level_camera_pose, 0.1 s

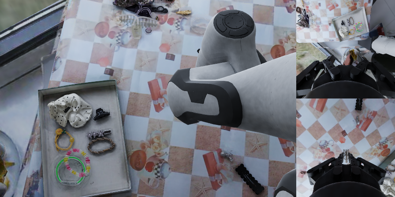R 144 873 328, -1 100 -3, -71 -3 -70, 17. L -334 624 300, -1 100 3, -18 2 -98, 85. Camera 952, 0 94 35, 100 0 0
R536718332499600497429497430017 L417656325499600503482502402085

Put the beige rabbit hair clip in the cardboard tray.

R519716318500600499431499427000
